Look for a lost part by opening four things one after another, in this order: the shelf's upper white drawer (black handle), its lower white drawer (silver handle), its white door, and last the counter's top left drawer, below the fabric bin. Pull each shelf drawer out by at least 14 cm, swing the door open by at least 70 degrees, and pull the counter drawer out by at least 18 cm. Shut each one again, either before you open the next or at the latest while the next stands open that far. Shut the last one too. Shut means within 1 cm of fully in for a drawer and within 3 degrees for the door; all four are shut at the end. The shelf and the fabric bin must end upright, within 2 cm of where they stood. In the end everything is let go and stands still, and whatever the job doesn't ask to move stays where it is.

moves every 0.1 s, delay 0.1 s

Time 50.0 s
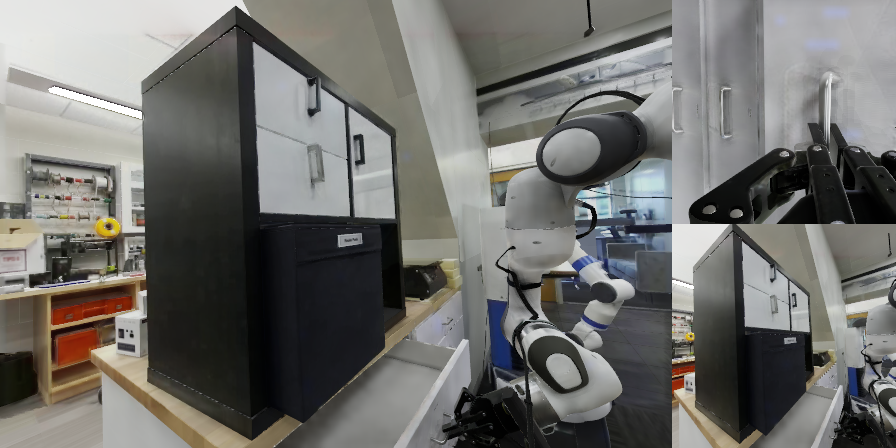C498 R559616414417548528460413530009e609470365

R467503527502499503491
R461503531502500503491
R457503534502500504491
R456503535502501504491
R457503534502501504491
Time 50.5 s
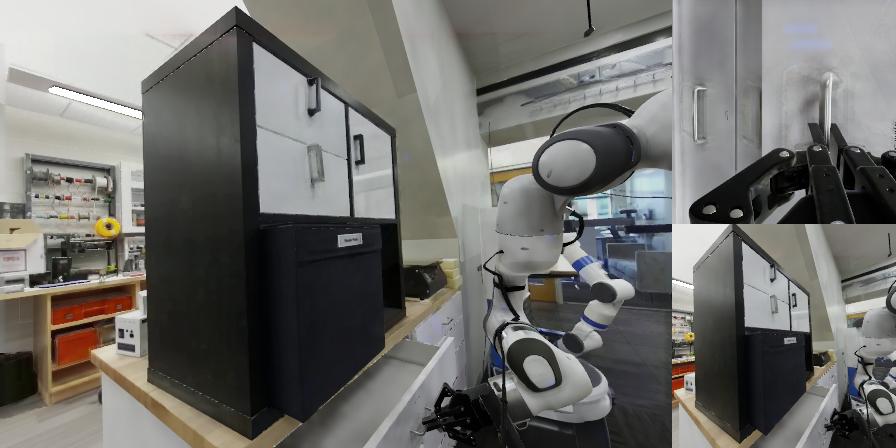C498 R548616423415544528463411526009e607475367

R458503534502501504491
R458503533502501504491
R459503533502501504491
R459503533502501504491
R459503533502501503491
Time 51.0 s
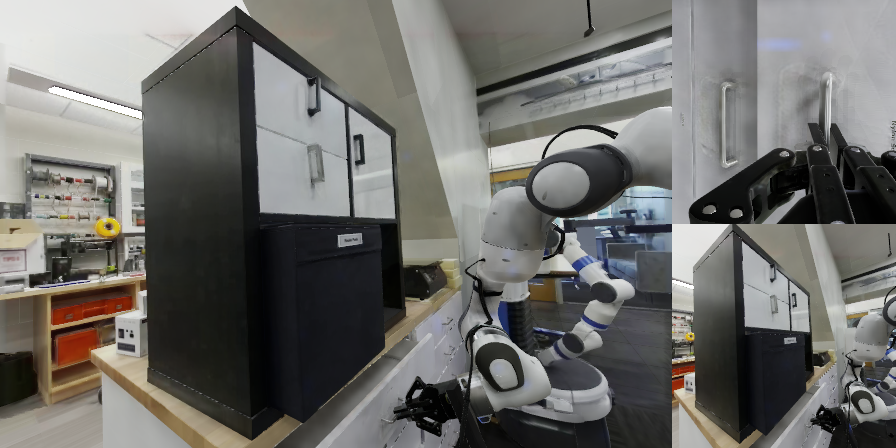C498 R533616434412537530468408522009e604483368

R465503528501501503491
R471504524
R480504517
R487504512500501501491
R493504507
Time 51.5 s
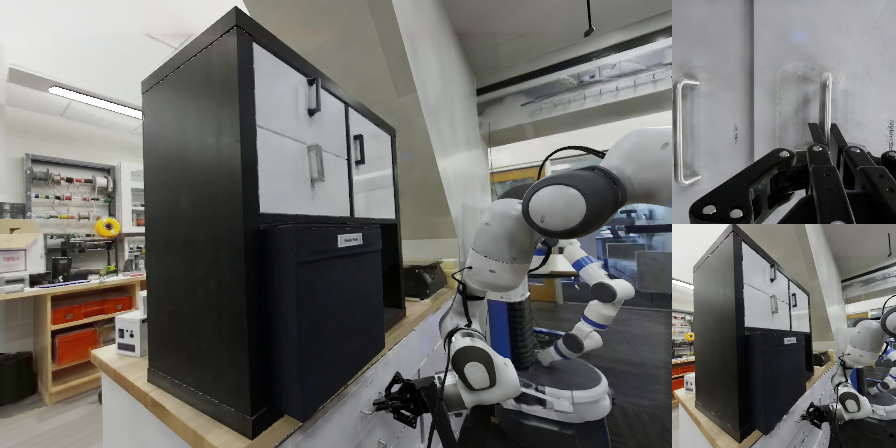C498 R522616442411533531472406519009e602491368

R498504504
R505504499
R511504494
R513504492498501499540
R515504491498501499540
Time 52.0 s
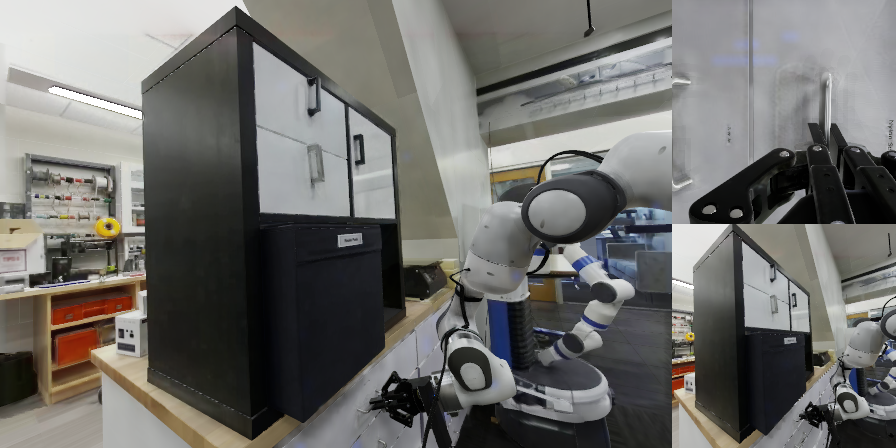C498 R521616443411532531473406519010e602493369

R529495487497500497540
R539484481497499496540
R546473476496499495540
R550462471495498495540
R537464471496497496538
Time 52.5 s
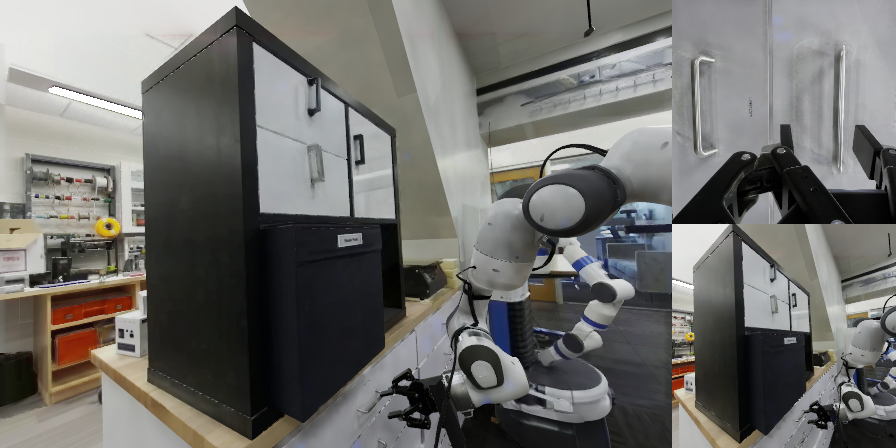C498 R531617444413536534470407522054e604489369

R524470472496496498528
R512479473497496499519
R506487474497496500509
R504491476497496500500
R503492478497496500500
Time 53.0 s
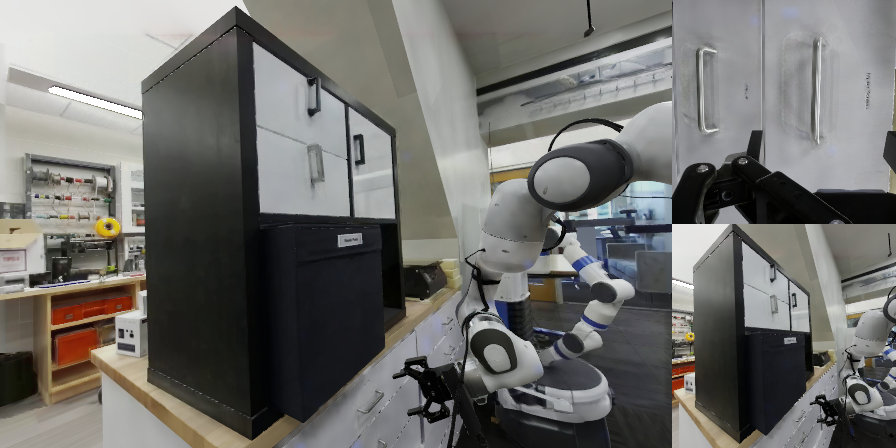C498 R538611442414539533467408523087e607480368

R503492481497497500500
R505495485497498500500
R505499489
R505502494
R503504498
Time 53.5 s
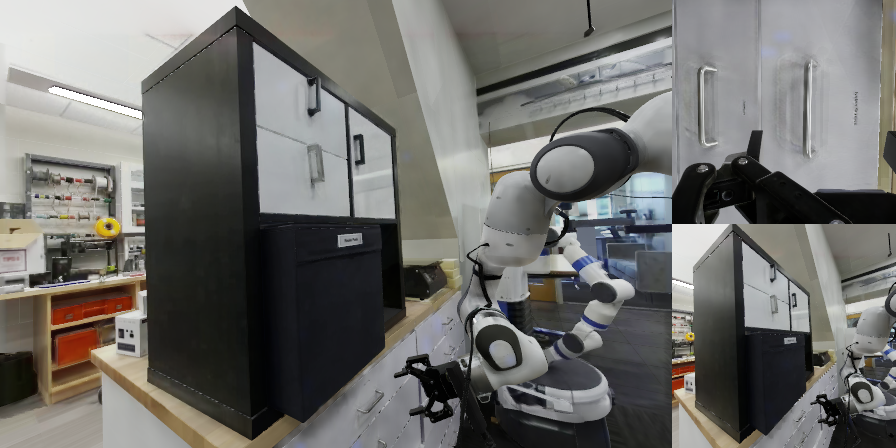C498 R538608437413539530467409524087e606476367

R501504500
R500503502
R499502502
R499502502
R499502502
R499502502
R499502502
R499502502
R499502502
R499502502
R499502502
R499502502
R499502502
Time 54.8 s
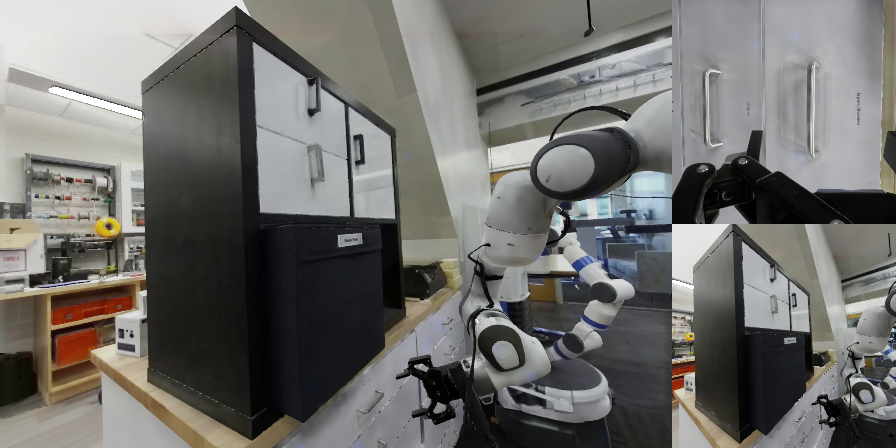C498 R539608436413539529467409524087e606476366

R499502502
hold
hold
hold
hold
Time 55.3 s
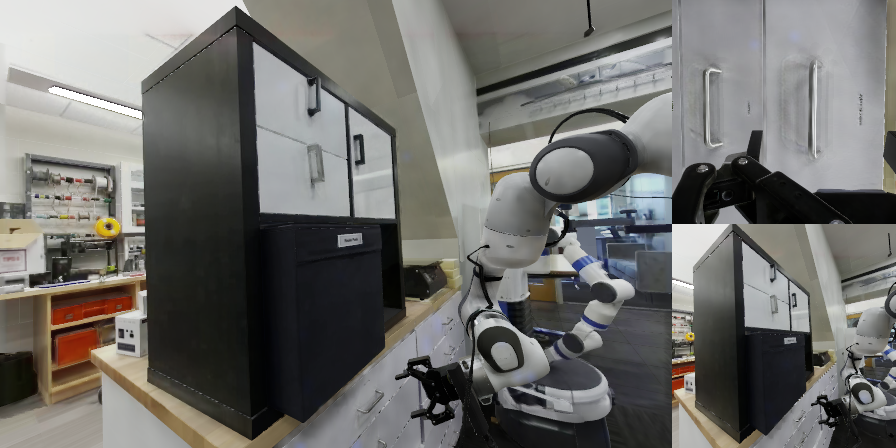C498 R538609437413539529467409524087e606477367

hold
hold
hold
hold
hold
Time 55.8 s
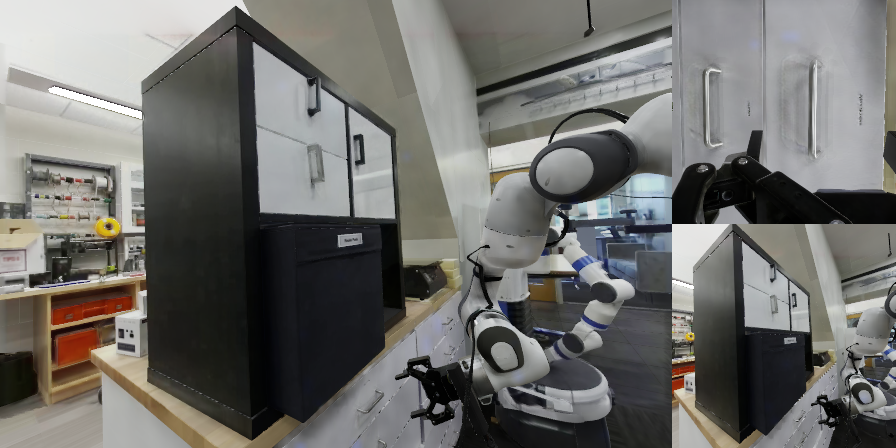C498 R538609437413539529467409524087e606477367

hold
hold
hold
hold
hold
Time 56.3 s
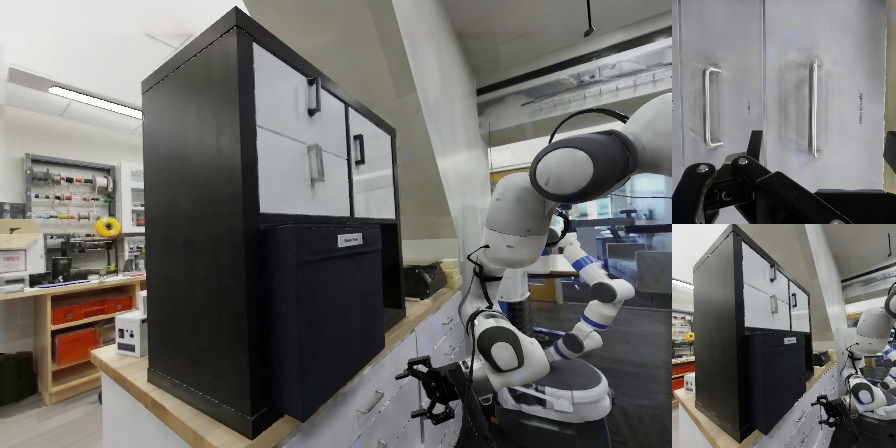C498 R538609437413539530467409524087e606477367

done
